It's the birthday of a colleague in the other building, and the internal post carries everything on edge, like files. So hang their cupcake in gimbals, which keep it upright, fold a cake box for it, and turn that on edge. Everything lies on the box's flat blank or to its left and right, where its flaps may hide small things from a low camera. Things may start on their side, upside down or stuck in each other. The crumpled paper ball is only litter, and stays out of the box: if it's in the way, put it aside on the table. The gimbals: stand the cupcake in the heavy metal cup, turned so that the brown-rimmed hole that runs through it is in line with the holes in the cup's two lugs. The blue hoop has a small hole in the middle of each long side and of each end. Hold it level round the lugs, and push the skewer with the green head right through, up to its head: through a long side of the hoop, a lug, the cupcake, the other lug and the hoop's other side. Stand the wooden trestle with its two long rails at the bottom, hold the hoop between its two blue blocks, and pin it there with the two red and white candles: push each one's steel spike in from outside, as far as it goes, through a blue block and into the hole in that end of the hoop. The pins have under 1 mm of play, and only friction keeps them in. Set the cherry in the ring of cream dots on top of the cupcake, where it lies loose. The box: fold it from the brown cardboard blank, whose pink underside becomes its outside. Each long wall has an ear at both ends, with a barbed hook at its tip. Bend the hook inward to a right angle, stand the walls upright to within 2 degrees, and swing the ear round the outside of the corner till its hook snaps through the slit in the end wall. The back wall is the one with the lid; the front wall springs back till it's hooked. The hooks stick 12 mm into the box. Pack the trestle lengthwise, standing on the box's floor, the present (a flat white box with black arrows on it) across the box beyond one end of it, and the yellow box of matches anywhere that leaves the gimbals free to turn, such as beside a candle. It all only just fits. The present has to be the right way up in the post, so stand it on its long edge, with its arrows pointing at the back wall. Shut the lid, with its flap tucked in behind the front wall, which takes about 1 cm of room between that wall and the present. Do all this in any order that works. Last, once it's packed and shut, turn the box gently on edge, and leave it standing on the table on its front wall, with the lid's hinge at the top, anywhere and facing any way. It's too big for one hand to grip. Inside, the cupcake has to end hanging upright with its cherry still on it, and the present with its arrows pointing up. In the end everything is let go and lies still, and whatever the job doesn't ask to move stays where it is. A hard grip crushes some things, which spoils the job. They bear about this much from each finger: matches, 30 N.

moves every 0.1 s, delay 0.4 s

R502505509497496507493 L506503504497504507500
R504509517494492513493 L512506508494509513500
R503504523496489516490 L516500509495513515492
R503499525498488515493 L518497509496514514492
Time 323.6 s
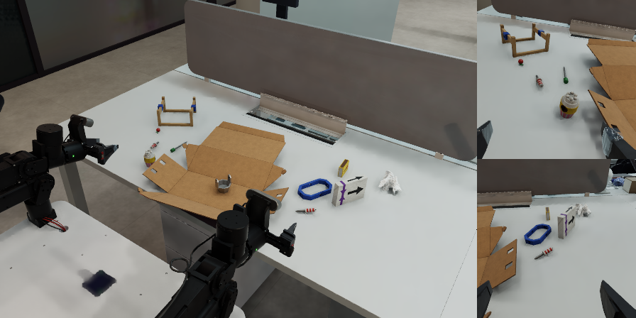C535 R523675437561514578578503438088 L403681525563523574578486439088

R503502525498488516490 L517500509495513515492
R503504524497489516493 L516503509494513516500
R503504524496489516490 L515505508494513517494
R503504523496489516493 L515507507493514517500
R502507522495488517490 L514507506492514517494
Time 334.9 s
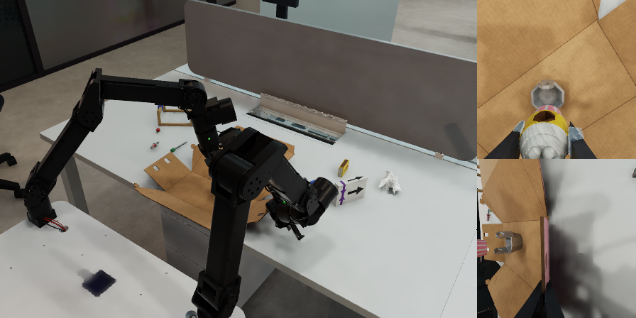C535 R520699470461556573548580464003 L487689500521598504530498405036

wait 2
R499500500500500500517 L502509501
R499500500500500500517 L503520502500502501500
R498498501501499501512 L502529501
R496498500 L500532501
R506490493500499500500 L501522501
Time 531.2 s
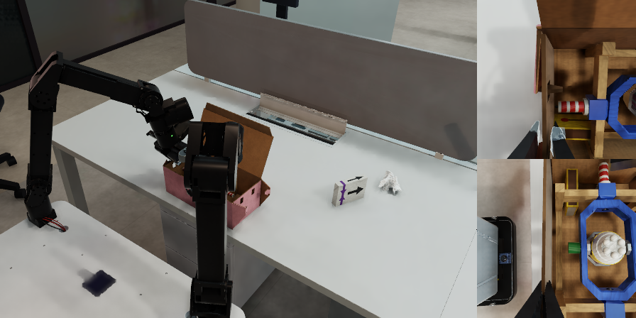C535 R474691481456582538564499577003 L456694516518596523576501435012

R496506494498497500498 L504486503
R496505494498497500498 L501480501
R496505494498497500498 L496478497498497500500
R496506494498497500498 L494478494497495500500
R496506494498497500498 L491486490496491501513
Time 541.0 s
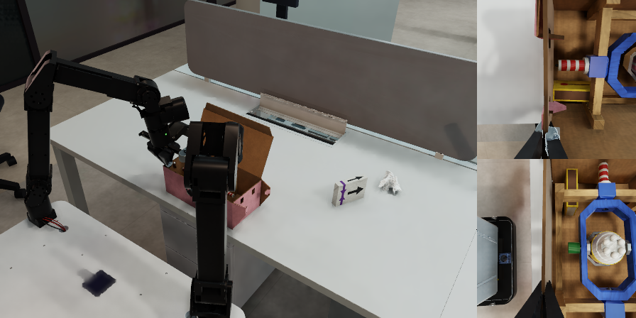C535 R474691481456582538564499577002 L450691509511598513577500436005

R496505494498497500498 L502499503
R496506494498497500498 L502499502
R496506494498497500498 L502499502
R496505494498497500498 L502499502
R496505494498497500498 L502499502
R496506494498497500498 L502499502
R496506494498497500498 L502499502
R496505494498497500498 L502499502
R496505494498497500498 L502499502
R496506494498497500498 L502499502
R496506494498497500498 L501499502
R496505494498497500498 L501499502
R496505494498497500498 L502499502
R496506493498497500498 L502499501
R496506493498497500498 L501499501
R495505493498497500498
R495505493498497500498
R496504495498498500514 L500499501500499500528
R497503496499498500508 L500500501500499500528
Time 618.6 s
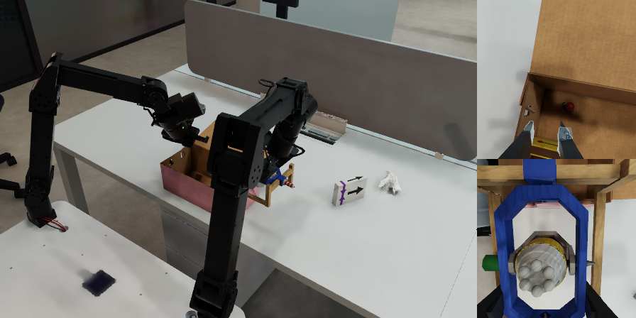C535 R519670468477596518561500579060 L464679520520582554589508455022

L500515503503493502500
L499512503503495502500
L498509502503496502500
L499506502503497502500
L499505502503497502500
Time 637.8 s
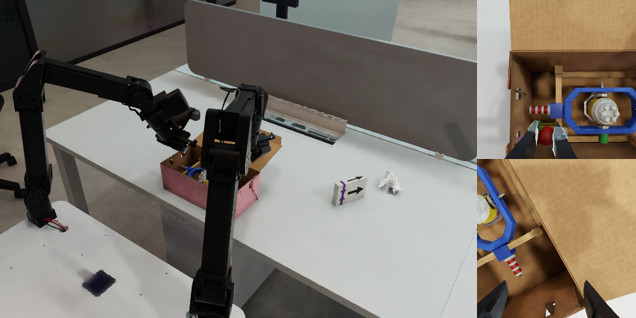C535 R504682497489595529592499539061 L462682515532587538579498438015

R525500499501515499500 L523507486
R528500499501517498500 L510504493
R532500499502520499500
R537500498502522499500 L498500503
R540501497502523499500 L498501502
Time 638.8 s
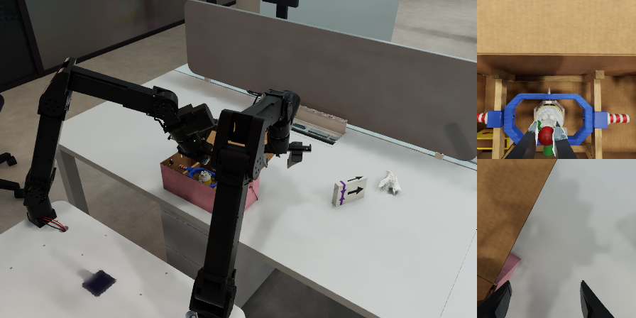C535 R529682495506594533599499485055 L477685506531586539579499439015

R539502497501523499500
R538503496501523499500
R537503495500524499500
R537503495500524499494
R537503495500523499494
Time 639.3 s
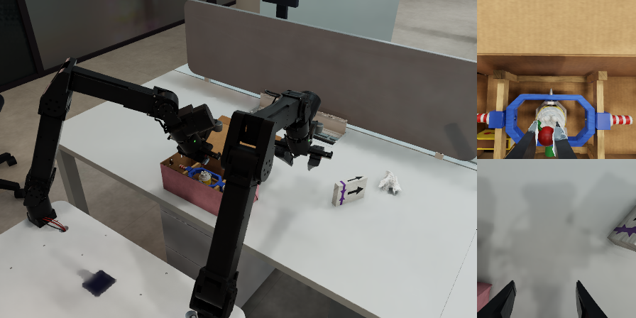C535 R546682494518593532588500452049 L477685506531586540579500439015

R524503495500515499500
R521503495500514499500
R523502497500514499500
R524503497499514499500
R517504494498510499500
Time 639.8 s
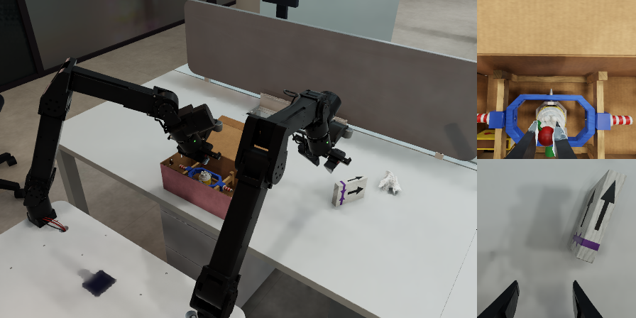C535 R562683493528593525567501425044 L477685506531586540580500439015

R513503495499508499500
R513502497500508499500
R514502497499508499500
R514503495498508499500
R512503495498507499500
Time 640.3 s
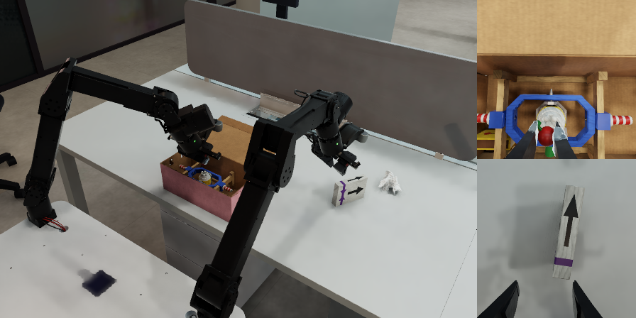C535 R569683492531593521553501415043 L477685506531586540580500439015

R511502496499506499500
R511502497499506499500
R510502497499506499500
R507503496498504499500
R505503497498502499500
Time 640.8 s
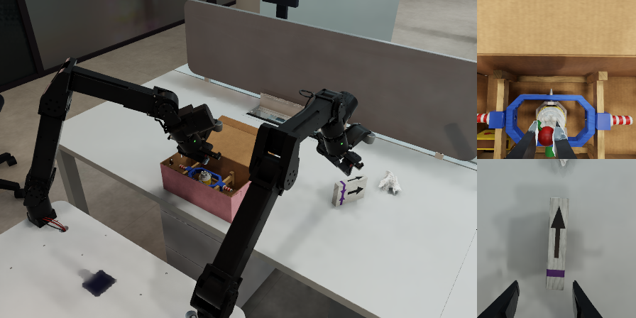C535 R574683492533592519544502410043 L477685506531586540580500439015

R504502497
R504502497
R504502497
R504502497
R503502498
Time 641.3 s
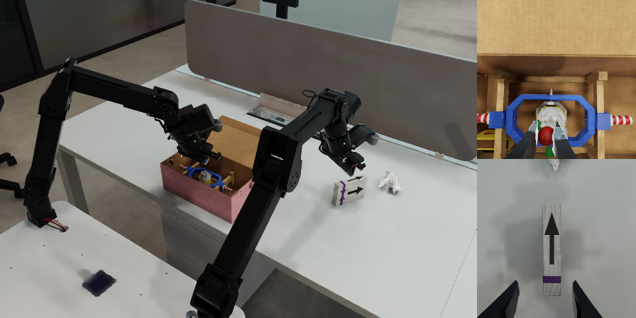C535 R576683491533593517540503408043 L477685506531586540580500439015

R502502499
hold
hold
hold
hold
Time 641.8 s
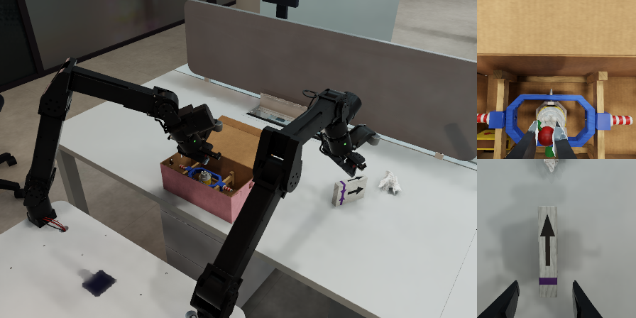C535 R576684491535592516539501408043 L477685506531586540580500439015

R504508502 L500505499
R506515503 L500510499
R507517504500501500500 L501512499
R506513504 L502510499
R505508504 L502508499
R504504502 L501506499
R503505501 L501505499
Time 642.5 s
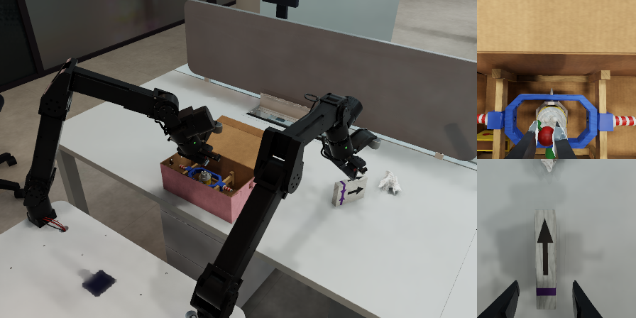C535 R578687491535592515539501408043 L476687506530586540580500439015

R503506502 L501505499
R503507502 L501505499
R503507502 L501506499
R502504502 L501504499
R501502501 L500503499
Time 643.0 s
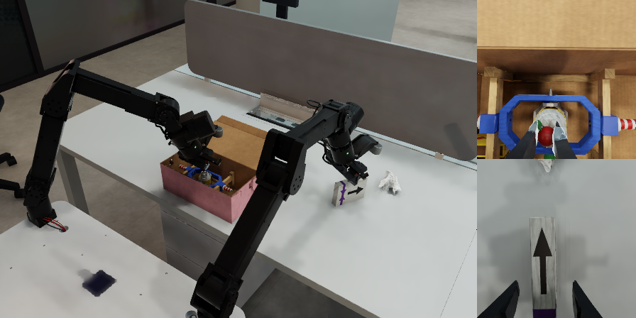C535 R580692492535592515538501408043 L477690506530586540580500439015

hold
hold
R500498501
R500498501501500499466 L501501499500500499514
R500498501501500499466 L501500499500500499510
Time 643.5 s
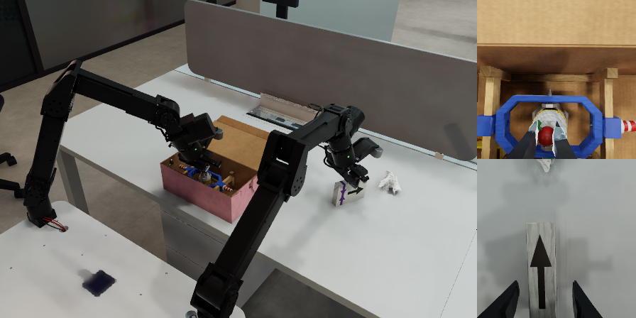C535 R581695492535592515538501407043 L477692506530587540580500439015

R499497501500500499479 L501499500500500499505
R500495501501500499490
R500495500501500499490
R500496501501500499490
R501497502
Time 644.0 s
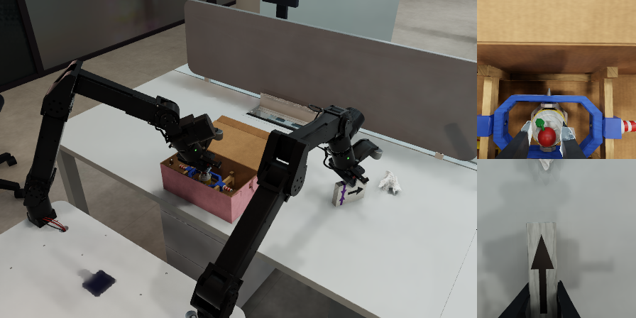C535 R581696492535593515538501407020 L477692506531586540580500439025

hold
hold
hold
hold
hold
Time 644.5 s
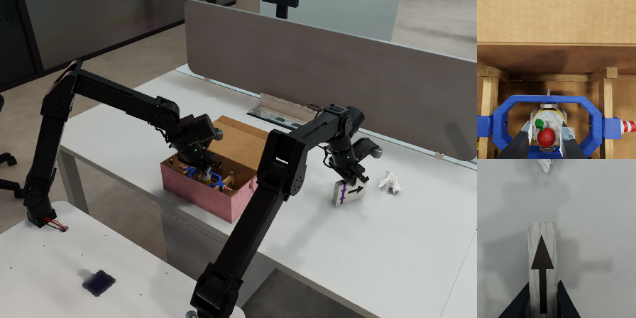C535 R581695492535592515538501407020 L477692506531586540580500439025

hold
R493478499502498498490 L493480493
R485456498504497497490 L487459485500501499500
R473444498503495497490 L489443492501504497487
R463448498501493499490 L494442505502506496487
R452464495497491502490 L496445514503508496482
R447471493497490502490 L497446515503510496487
R451482493497491502490 L498456514503511496500
R457493495498492502490 L499466513503511495500
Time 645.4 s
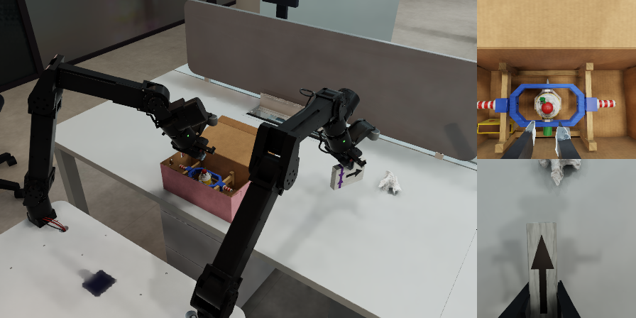C535 R575678492539590521541504409020 L475676503536584540578496437016

R460500496498492502490 L500472513503511495500
R474501497499495501490 L503479509502509496500
R474500499500495500490 L504484510502509495500
R468502499499494501490 L504489512503511494500
R462502498499493501490 L504487516503512492500
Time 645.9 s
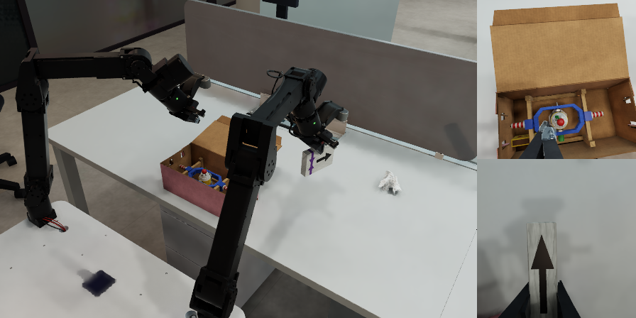C535 R554666491535591524553502415020 L473655511547579539570493429000

R472502499500495501490 L505489512503509493500
R474502498500496501490 L506492510503510493500
R469502497499495501490 L506495511503512493500
R461502497499493501490 L505494515504513492500
R471502498499495501490 L504494512503510493500
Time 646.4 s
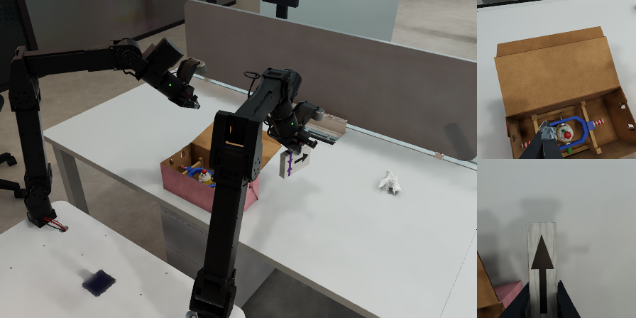C535 R537666490531591526563501422020 L474647519560572535559490420000

R474503497499496501490 L506494510503510493500
R469504496499495501490 L506496511504512492500
R461503496499494501490 L505496515504513491500
R472502498499496501490 L505496511503510493500
R474503497499496500490 L506496510504511493500
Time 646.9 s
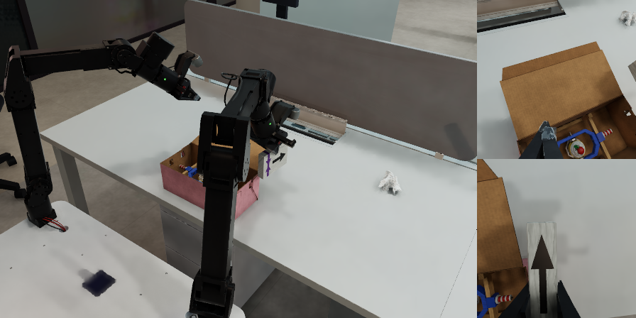C535 R523666489528591529570501428020 L474645526570565530547489412000

R470504495498495500490 L506500511504512492500
R461503495498493501490 L506502515504513491500
R473503496498496501490 L505501511503510493500
R489504496 L506506514504513491500
R500504496 L506512520506517489500
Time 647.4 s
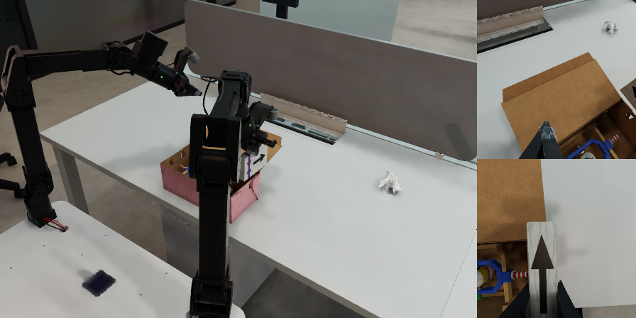C535 R508666488525592531576501435020 L475644532581555521533489406000

R501504497 L505523522506517489500
R500504497 L505527517505515490500
R501503497 L506526511505514490500
R501503497 L505528508504511492500
R500503498 L504531506504509493500
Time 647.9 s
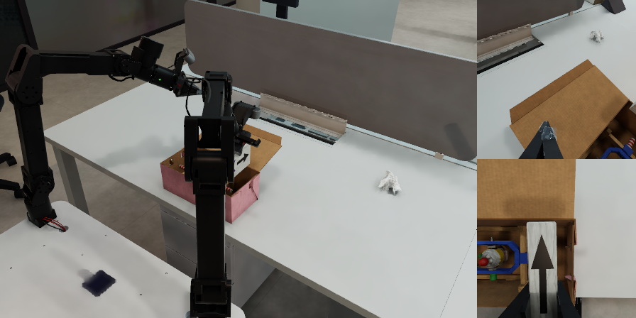C535 R499666488523592532580501440020 L475649543589544510516491402000

R500503498 L504533505503508494500
R500502499 L503521502503507496500
L503520503503506496500
L503526504503507494500
L502534504502507495500
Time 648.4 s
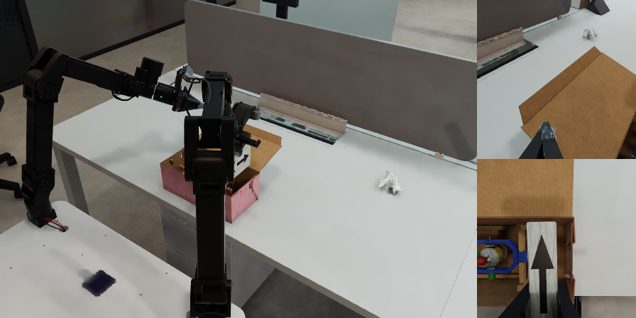C535 R499666487523592531579501439020 L476663549594535500502494400000

L502524502501506496500
L502515502502506496500
L502515501502506496500
L502516500502505497500
L502512500502504497500
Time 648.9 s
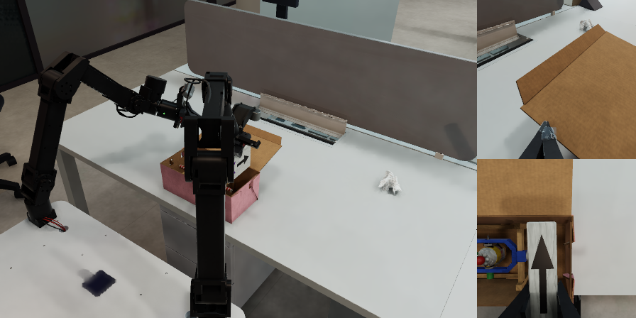C535 R499666487523592531579500439020 L476679552595530494495496400000

L501509499502504497500
L501509499501504497500
L501508499500504498500
L501507498500504498500
L501506498501504498500
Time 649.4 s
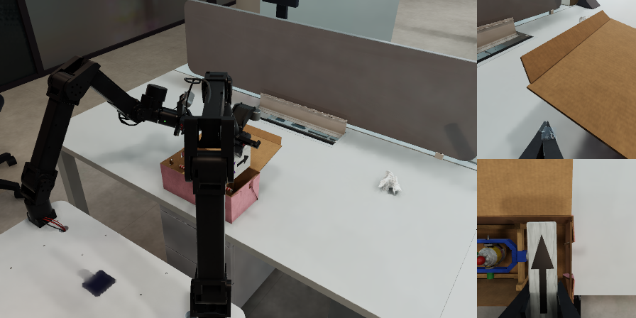C535 R499666487523592531579501439020 L476685554596527492492498400000

L501507499501504498500
L501504498501504498500
L501501497501503498500
L502499497501503498500
L501500497500503499500
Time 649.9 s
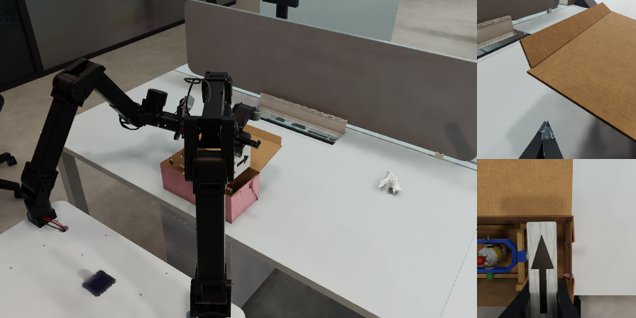C535 R499666487523592531579500439020 L476690555596526490490499401000

L501500496500503499500
L501501496500503499500
L501501497
hold
hold
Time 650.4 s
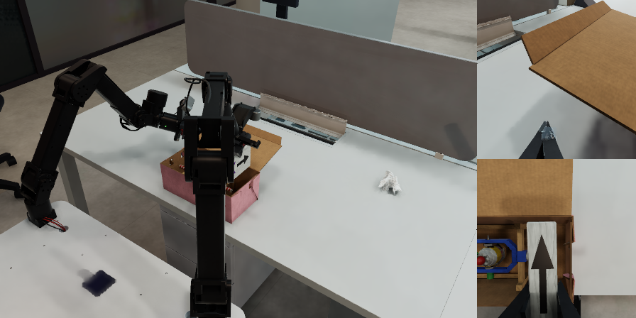C535 R499666487523592531579500439020 L476690555596525489489500401000

hold
hold
hold
R501504501
R502507502
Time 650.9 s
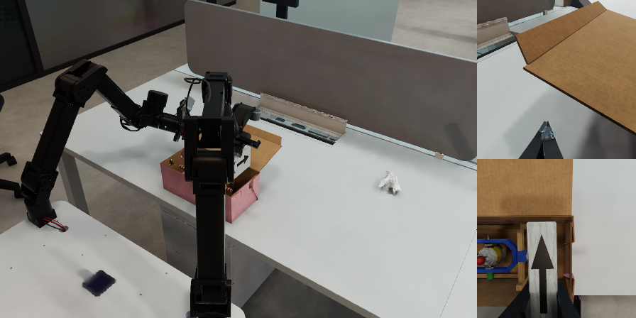C535 R499666487523592531579500439020 L477691555596524487487500401000

R502514502
R501520501
R500521501
R500519502
R500517503
R500517503
R501518503
R501519502
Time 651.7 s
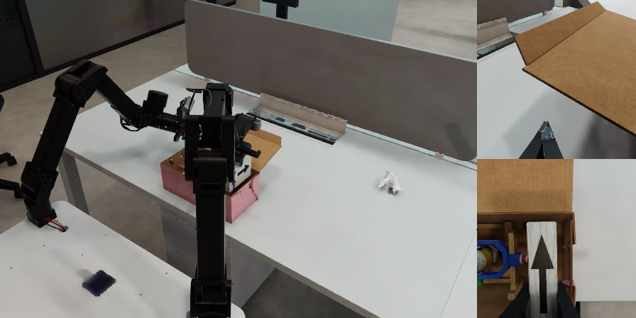C535 R500674487523593529579499439020 L477691554596524487487500401000

R500519502
R500518502
R500513503
R500511502
R500509502
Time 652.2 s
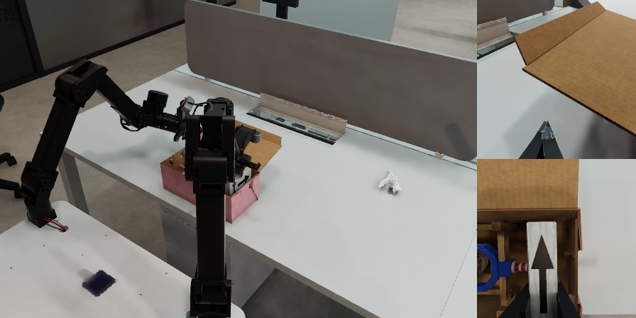C535 R500684487523593530579500439020 L477691554596524487487500401000

R500510501
R500509501
R500506500
R500506500
R500508501
